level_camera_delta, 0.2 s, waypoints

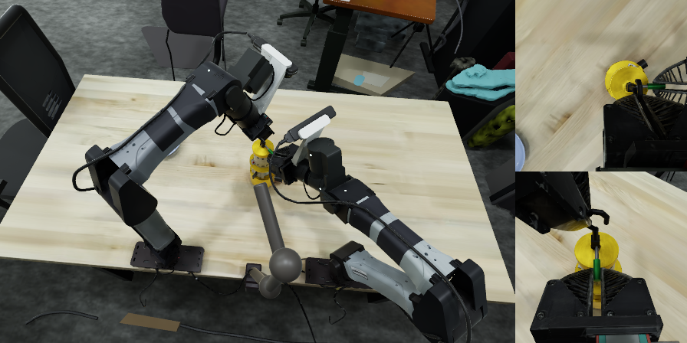R 59 649 433, -56 46 69, 78 1 62, 8. L 26 592 463, 35 89 29, 62 2 -79, 6. Camera 846, 2 87 50, 100 -2 0

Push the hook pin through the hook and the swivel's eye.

R501498497501500501494 L503500497498502498494
